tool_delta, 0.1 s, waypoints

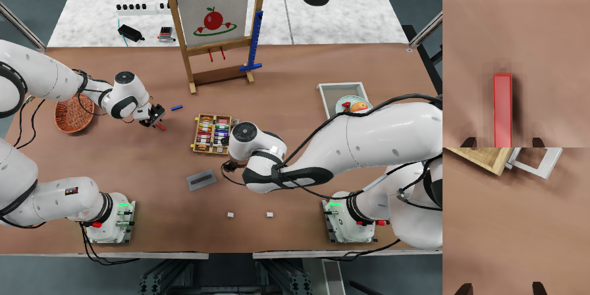R 62 843 227, 1 100 -2, 92 0 39, 47. L -365 913 500, 0 100 0, -63 0 -78, 45. Camera 928, -1 93 36, 100 1 0

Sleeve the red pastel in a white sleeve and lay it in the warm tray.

R476511494500502487501 L500501500501500501499
